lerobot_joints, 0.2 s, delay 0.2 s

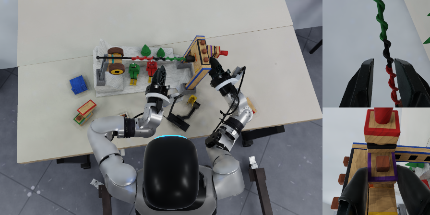R joints -48 -4 -61 23 93 68 -20, 411 -152 143, 90 43 9, 1 19 -98, 31. L joints -74 42 -88 -21 85 70 -55, 361 23 192, 98 -19 -1, 8 46 -88, 24. Camera -32 36 1013, 31 -1 -95, -4 -100 0
{"right_j1.pos": -48.4, "right_j2.pos": -3.5, "right_j3.pos": -60.7, "right_j4.pos": 22.7, "right_j5.pos": 93.1, "right_j6.pos": 68.3, "right_j7.pos": -19.6, "right_grip.pos": 38, "left_j1.pos": -74.0, "left_j2.pos": 41.9, "left_j3.pos": -87.6, "left_j4.pos": -21.0, "left_j5.pos": 85.1, "left_j6.pos": 70.3, "left_j7.pos": -54.8, "left_grip.pos": 29}

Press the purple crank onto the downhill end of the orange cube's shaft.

{"right_j1.pos": -49.8, "right_j2.pos": -9.6, "right_j3.pos": -58.3, "right_j4.pos": 35.4, "right_j5.pos": 90.1, "right_j6.pos": 70.8, "right_j7.pos": -10.8, "right_grip.pos": 21, "left_j1.pos": -74.0, "left_j2.pos": 41.9, "left_j3.pos": -87.6, "left_j4.pos": -21.0, "left_j5.pos": 85.1, "left_j6.pos": 70.3, "left_j7.pos": -54.8, "left_grip.pos": 31}
